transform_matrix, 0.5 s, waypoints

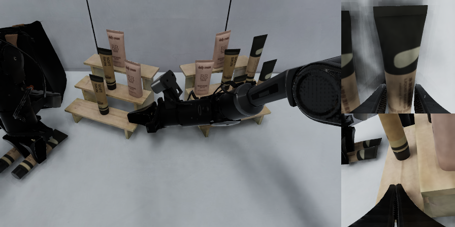R 435 68 54, 17 94 -29, 91 -26 -31, 0. L 351 278 18, -23 -5 -97, -37 -92 13, 28. Camera 29 -13 439, 74 -2 -68, -1 -100 1
right matrix: 0.371 0.913 0.170 0.435 0.208 -0.260 0.943 0.068 0.905 -0.315 -0.286 0.054; gripper: 0.000
left matrix: 0.903 -0.366 -0.227 0.351 -0.386 -0.921 -0.049 0.278 -0.191 0.132 -0.973 0.018; gripper: 0.028

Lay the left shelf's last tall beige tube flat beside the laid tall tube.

right matrix: 0.387 0.906 0.169 0.435 0.244 -0.278 0.929 0.064 0.889 -0.318 -0.329 0.042
left matrix: 0.900 -0.368 -0.231 0.352 -0.390 -0.920 -0.052 0.280 -0.194 0.137 -0.971 0.016; gripper: 0.000
